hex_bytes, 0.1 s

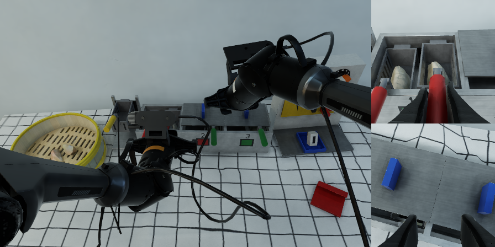R 84 414 473, -12 81 57, 98 -1 21, 33. L -67 452 434, 5 39 92, 100 0 -6, 13. Camera 564, -4 70 71, 100 5 0

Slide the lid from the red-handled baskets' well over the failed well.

800800800800800800ACE7DC7FD80A7FC8107FEFFF
